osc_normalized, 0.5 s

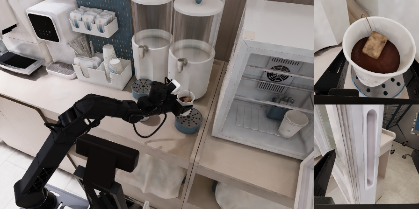R 71 -475 247, 69 -73 1, -73 -69 0, 101. L 492 -53 137, 75 -58 -31, -61 -79 0, 61. Camera -83 -147 722, 64 24 -73, 35 -94 -1

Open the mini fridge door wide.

[0.002, 0.090, 0.002, -0.003, 0.004, 0.178, -1.00, 0.021, -0.079, -0.121, -0.004, 0.000, -0.024, -0.15]
